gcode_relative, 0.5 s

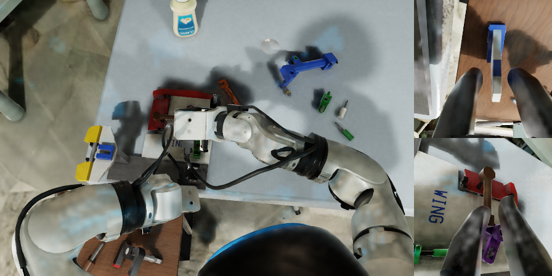R 373 -10 72, 59 53 -61, 80 -32 50, 17. L 232 118 8, 4 26 -97, -99 16 0, 22. Camera 111 33 661, 33 -11 -94, -32 -95 0

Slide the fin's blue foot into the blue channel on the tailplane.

T1 G91 G1 X0.0 Y0.0 Z0.0 A0.0 B0.0 C0.0 S16.1
T2 G91 G1 X0.3 Y1.9 Z-5.8 A0.0 B0.0 C0.0 S21.7
